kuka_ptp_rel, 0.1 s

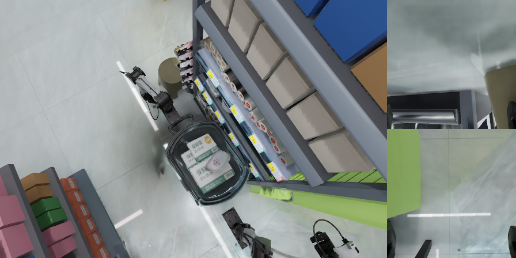R joints -40 89 110 -89 -17 -37, 271 -564 308, 45 1 -89, 1 -100 -1, 98. L joints 104 194 87 -16 36 -42, 62 571 -371, 68 -28 -68, 38 92 0, 98. Camera -72 -36 1316, 11 18 -98, 86 -51 0

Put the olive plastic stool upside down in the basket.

L: PTP_REL {A1 -2.53, A2 -0.21, A3 -2.30, A4 5.32, A5 1.46, A6 -4.22}
